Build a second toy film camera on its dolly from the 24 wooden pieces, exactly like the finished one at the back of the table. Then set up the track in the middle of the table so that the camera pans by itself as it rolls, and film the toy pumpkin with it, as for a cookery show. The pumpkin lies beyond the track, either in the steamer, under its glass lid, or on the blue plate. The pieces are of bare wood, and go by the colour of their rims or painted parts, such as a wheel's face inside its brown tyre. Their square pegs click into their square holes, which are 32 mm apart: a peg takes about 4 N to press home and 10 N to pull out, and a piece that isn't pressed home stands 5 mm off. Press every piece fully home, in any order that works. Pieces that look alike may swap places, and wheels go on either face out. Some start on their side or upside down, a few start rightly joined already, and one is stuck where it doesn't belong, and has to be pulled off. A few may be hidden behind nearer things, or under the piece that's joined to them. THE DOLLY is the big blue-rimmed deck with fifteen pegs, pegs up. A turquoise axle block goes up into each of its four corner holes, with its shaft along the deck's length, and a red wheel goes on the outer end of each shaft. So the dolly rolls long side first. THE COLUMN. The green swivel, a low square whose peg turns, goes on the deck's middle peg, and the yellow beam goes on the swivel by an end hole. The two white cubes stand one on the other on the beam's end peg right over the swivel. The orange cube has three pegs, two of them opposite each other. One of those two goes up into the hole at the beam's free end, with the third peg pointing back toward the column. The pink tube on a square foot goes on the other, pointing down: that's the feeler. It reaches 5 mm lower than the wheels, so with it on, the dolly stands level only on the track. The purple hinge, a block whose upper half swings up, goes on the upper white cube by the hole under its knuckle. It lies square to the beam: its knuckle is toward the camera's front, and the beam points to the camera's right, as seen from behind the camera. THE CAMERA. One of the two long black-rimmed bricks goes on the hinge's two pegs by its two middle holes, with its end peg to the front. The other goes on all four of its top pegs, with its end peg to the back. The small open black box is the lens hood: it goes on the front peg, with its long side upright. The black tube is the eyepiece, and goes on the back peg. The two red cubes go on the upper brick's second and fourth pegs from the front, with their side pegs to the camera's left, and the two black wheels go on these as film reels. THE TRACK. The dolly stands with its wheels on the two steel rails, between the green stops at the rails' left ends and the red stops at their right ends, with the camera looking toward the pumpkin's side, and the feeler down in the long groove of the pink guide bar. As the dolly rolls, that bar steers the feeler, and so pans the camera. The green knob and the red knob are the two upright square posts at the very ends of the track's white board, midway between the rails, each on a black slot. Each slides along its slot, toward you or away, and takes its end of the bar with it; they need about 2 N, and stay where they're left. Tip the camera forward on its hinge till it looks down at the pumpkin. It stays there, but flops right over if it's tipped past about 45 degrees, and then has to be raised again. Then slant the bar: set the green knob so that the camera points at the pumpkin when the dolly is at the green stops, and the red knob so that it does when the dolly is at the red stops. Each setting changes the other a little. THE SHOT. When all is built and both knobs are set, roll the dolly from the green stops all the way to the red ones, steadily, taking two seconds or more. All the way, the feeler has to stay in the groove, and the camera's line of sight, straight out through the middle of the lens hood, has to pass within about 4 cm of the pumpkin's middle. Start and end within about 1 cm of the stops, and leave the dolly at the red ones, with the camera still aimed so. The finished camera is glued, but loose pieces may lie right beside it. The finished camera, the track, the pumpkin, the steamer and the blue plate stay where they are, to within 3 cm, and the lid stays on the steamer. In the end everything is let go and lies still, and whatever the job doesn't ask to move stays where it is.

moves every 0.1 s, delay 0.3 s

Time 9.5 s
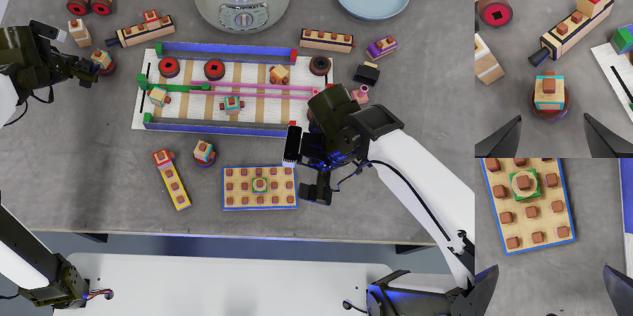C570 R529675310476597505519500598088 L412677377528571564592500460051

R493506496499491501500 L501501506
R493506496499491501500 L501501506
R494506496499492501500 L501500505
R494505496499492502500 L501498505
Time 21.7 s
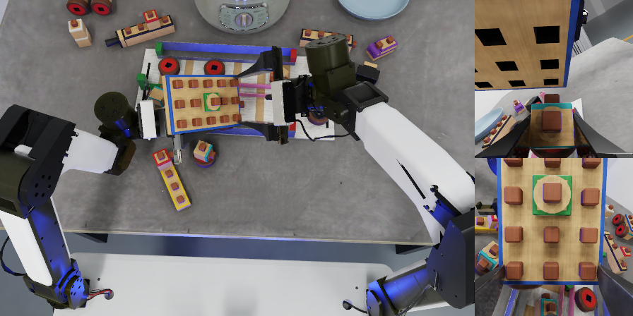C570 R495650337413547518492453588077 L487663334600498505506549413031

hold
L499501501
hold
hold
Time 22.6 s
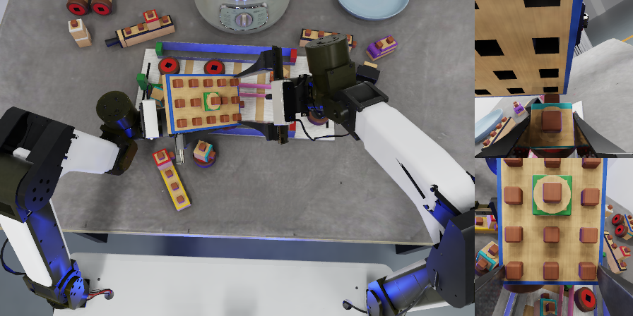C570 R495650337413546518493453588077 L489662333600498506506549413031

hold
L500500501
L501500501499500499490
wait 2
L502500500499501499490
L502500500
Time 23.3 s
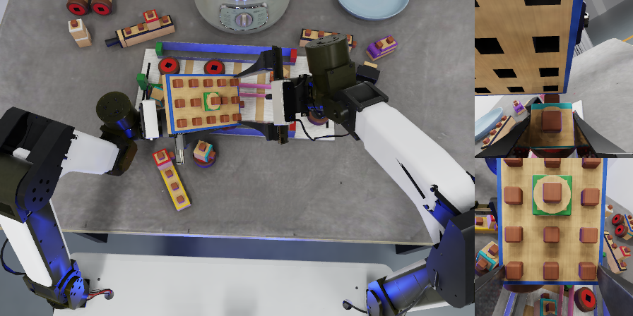C570 R495650337413546518493453588077 L488662333600498506507548413031

hold
hold
hold
hold
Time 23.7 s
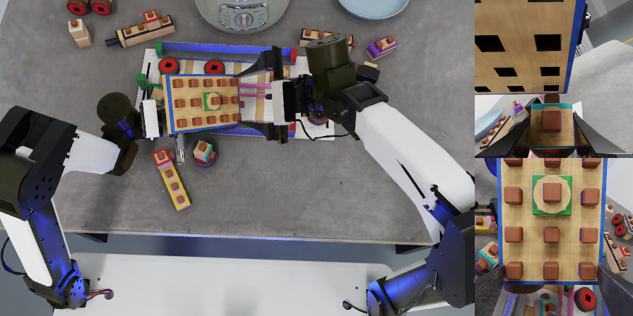C570 R495650337413546518493453588077 L489662334600497506507547412031

hold
hold
L501499500
L502499500
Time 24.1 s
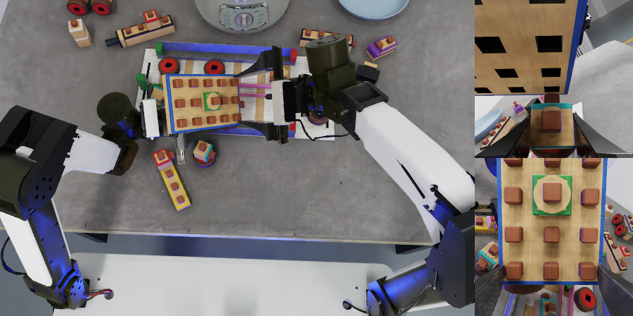C570 R495650337413546518493453588077 L489662334600497506507547412031

L502498499
L502498499
L502497499500500500490
L502496499
L501496499501500500490
L501496500
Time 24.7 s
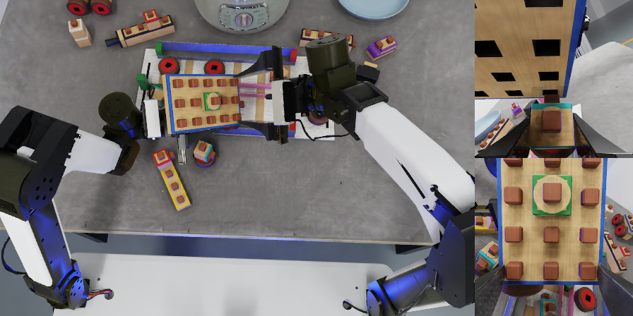C570 R495650337413546518493453588077 L490662333600497505506547412031

L501496499
L501496499
L501497499
L502497499
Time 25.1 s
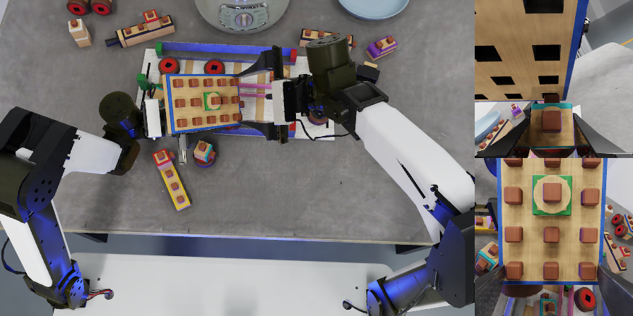C570 R495650337413546518493453588077 L490661333600497505506547412031

L501497498
L501498497
L500497496
L499495496
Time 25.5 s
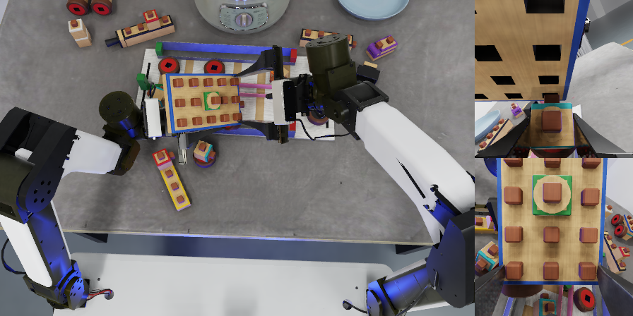C570 R495650337413546518493453588077 L490661333600497505506546412031

L499495498
L499495500
L500497501
L501498503
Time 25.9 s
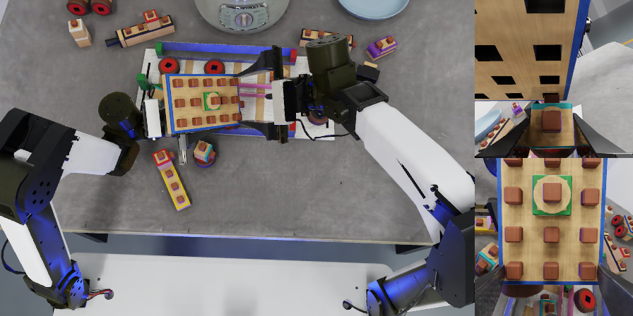C570 R495649337413546517493453588077 L490661333600497506507547412031

L502499503
L502501502
L501502501
L501502499
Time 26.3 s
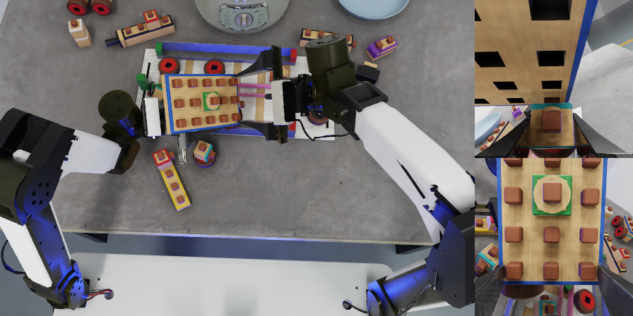C570 R495649337413546518493452588077 L490660333600497504505547412031

L500501498
L498500498
R499500500 L499499498
R499500500 L500497498501501500490
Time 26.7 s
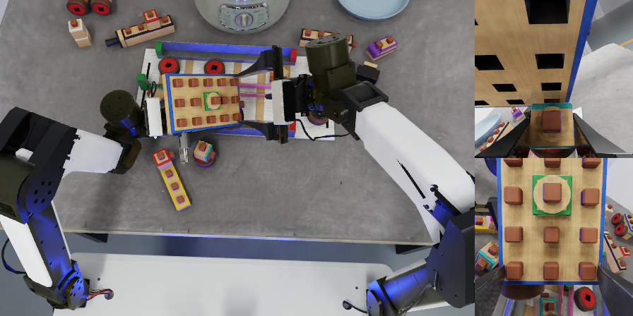C570 R495650337413547518493453588077 L491660333600496504506547412031

R499502500 L501496497502502500490
R499503500 L503494496502502500490
R499504501500500499490 L504493495503503499490
R499505501 L505491493504503499490
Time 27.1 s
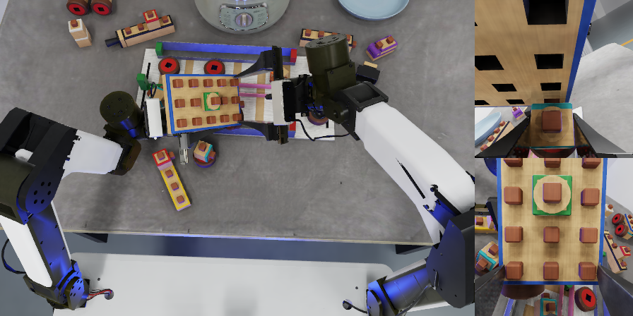C570 R495650337413546518493453588077 L491660333600497505506547412031

R499506501 L506489492505504499490
R499507501500501498490 L507489491506505498490
R499508502500501497490 L508488490506505498490
R499509501500502497490 L509486489507506498490
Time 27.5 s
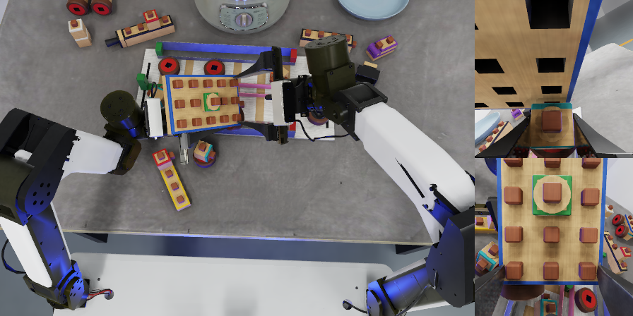C570 R495650337413546517493453588077 L491660332600497505505547412031

R499510501500502496490 L510486488507506498490
R498511501500501496490 L510484486508507498490
R498513501499501496490 L511483484508508497490
R498514501499501496490 L513482483509509497490
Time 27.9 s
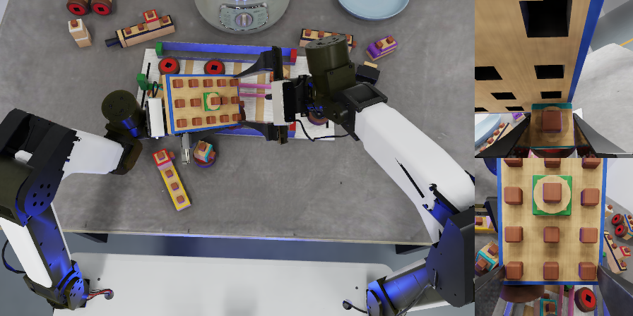C570 R495650337413546518493453588077 L492659333600497505506548412031

R500500500500500500490 L500500500500500500490
L500500500
R499502500 L502497499
R499502500 L501498499
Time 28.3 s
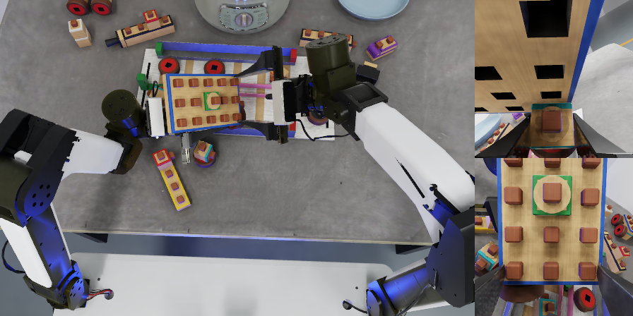C570 R495650337413546518493452588077 L492659333600497505506548412031

R499502500 L501498499501501500514
R499502500 L502497499501501500514
R499502500 L501498499501501500511
L500499499
L500498499
L500498499
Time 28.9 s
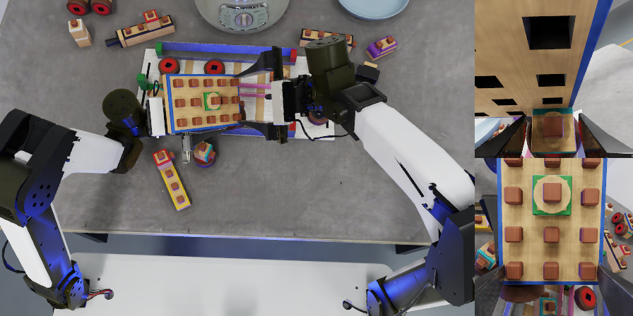C570 R495651337413546518493453588077 L492659333600497504505548412043

hold
L500498499
hold
L499499499
L498499499
L494500499
L490501499500499500500
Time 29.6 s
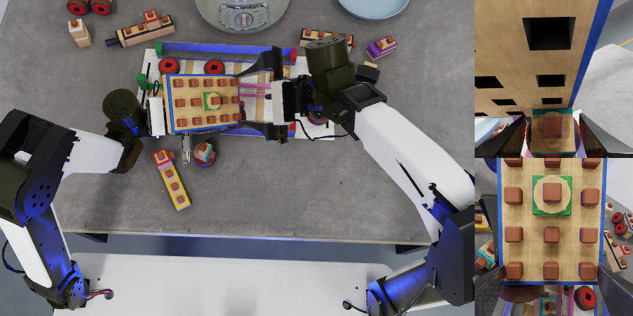C570 R495651337413547518493453588077 L492659332600497504505547412043

L484502498
L479503499498499500500
R504496501 L479503498495499500500
R506493500501502500490 L481503498492499501500
